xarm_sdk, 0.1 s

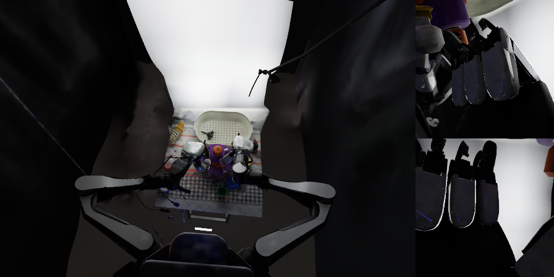R 448 -95 143, 37 66 -65, -88 48 -1, 87, tips 31 130 72, 33 14 80, 22 74 7, 37 72 -7, 50 71 -23. L 387 5 156, 0 -74 -68, 100 -2 3, 30, tips 25 -98 78, 24 -42 80, 19 -76 9, 34 -74 0, 49 -77 -18. Camera -94 -8 1162, 52 1 -86, 4 -100 1
right.set_servo_cartesian([447.6, -95.1, 142.6, -179.2, 49.4, -118.2])
right.set_gripper_position(794)
right.move_thumb(30.9, 129.7, 72.4)
right.move_index(33.2, 14.4, 80.5)
right.move_middle(21.9, 74.2, 6.7)
right.move_ring(37.5, 72.2, -6.6)
right.move_little(49.6, 71.5, -22.6)
left.set_servo_cartesian([386.6, 5.0, 156.3, 177.3, 47.5, 86.7])
left.set_gripper_position(268)
left.move_thumb(24.5, -97.9, 78.0)
left.move_index(24.4, -41.9, 79.7)
left.move_middle(19.0, -75.8, 9.0)
left.move_ring(34.4, -74.2, 0.1)
left.move_little(48.8, -77.2, -18.4)

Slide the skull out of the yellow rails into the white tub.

right.set_servo_cartesian([441.5, -81.5, 144.6, -179.8, 50.1, -116.6])
right.set_gripper_position(850)
right.move_thumb(30.9, 129.4, 72.4)
right.move_index(33.2, 14.5, 80.5)
left.set_servo_cartesian([426.8, 2.1, 201.8, 164.6, 44.4, 74.8])
left.set_gripper_position(0)
left.move_thumb(24.5, -98.4, 78.1)
